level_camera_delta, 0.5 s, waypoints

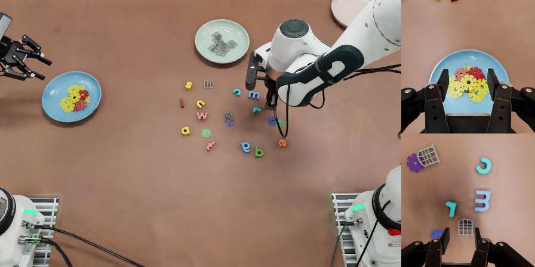R 234 1043 597, 0 100 -1, 19 1 98, 44. L -472 920 636, 77 62 -16, -20 0 -98, 53. Camera 1083, 0 91 42, 100 0 0

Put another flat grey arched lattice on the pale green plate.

R499528505502499500501 L500500500500500500501
